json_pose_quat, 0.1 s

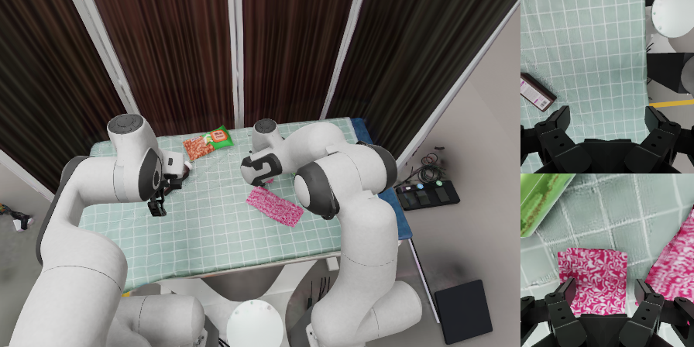R 568 -44 20, 5 0 -100, -99 14 -5, 68. L 325 258 301, -1 1 -100, -100 -2 1, 85. Camera -105 10 1126, 53 -3 -85, -4 -100 2
{"right": {"position": [0.568, -0.044, 0.020], "rotation": [0.016, -0.655, 0.755, -0.017], "gripper": 0.068}, "left": {"position": [0.325, 0.258, 0.301], "rotation": [0.003, 0.716, -0.698, -0.006], "gripper": 0.085}}

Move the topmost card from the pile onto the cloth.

{"right": {"position": [0.568, -0.044, 0.019], "rotation": [0.014, -0.655, 0.755, -0.019], "gripper": 0.060}}
